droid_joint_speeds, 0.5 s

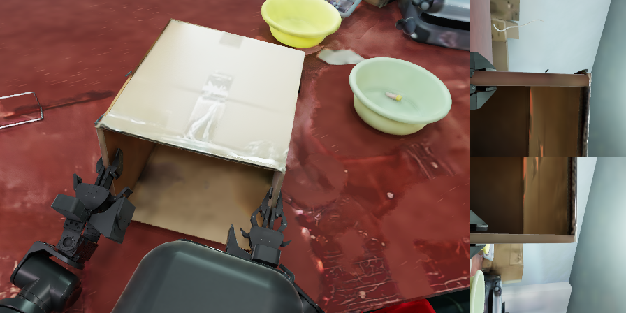R joints -18 -26 61 -101 -13 -16 -58, 494 -34 216, 93 5 35, 6 -100 -1, 8. L joints 22 33 -1 -109 26 -24 15, 480 345 215, 94 5 34, 4 -100 2, 12. Camera -14 -24 910, 64 11 -76, 27 -96 9

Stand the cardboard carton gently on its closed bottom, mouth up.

[-0.05, -0.06, -0.05, -0.20, -0.11, 0.18, 0.01, 1.00, 0.00, 0.07, 0.05, -0.20, 0.05, 0.20, 0.09, 1.00]
